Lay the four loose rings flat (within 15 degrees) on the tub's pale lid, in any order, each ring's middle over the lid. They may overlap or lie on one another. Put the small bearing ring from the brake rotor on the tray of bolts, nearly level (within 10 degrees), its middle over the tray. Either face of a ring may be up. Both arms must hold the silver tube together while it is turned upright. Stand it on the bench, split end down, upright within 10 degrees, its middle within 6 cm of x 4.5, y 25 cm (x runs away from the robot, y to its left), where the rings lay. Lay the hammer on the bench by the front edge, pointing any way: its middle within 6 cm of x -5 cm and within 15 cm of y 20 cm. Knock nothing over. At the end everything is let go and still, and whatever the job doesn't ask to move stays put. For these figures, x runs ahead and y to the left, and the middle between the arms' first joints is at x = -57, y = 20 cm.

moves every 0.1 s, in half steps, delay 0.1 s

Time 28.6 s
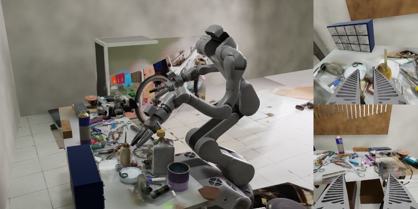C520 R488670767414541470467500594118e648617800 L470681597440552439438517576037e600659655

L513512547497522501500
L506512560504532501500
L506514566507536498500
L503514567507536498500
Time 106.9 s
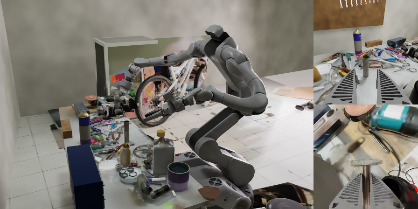C520 R416713805461590482521528594019e529628833 L480672665412546508510502599059e633629622

R469442491499468504490
R456410486496476505490
R450384484495476507490
R459380485495474509490
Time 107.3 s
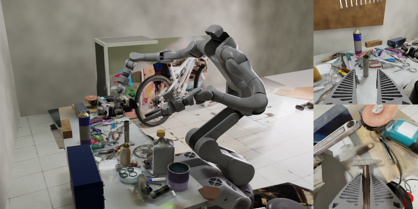C520 R411704805465590474500527596019e520621829 L480672665412546508510502599059e633629622

R471380487494468511490
R482386496494464511490
R493398491495464509490
R494404481494462511490
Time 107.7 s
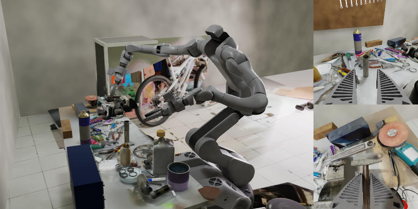C520 R409686803470589465476529593019e513610828 L480672665412546508510502599059e633629622

R501420456494466511490
R508436437497470508490
R518456438499474502490
R523470438499478502490
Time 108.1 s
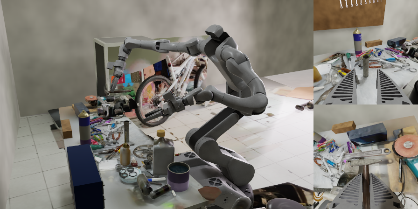C520 R412674796476587457455529584019e512604829 L480672665412546508510502599059e633629622

R528478429497478501490
R534488429498476499490
R523492453500484500490
R521490448500484500490
